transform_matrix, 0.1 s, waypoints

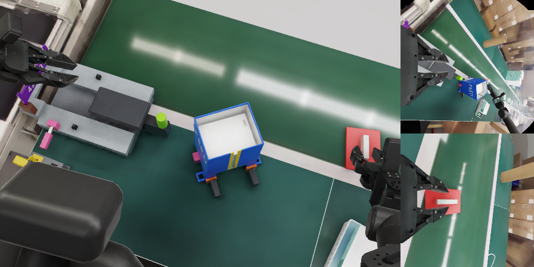R 544 -530 44, 69 15 -70, 22 -98 0, 43. L 394 217 304, 37 -64 -67, -86 -51 1, 29. Camera 51 -217 1200, 32 11 -94, 34 -94 0
right matrix: 0.686 0.216 0.695 0.544 0.151 -0.976 0.155 -0.530 0.712 -0.002 -0.703 0.044; gripper: 0.043
left matrix: 0.344 -0.862 0.371 0.394 -0.575 -0.506 -0.642 0.217 0.742 0.007 -0.670 0.304; gripper: 0.029

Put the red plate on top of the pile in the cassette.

right matrix: 0.696 0.223 0.683 0.553 0.153 -0.975 0.162 -0.529 0.702 -0.008 -0.713 0.036; gripper: 0.042
left matrix: 0.354 -0.858 0.373 0.394 -0.572 -0.514 -0.639 0.217 0.740 0.013 -0.673 0.304
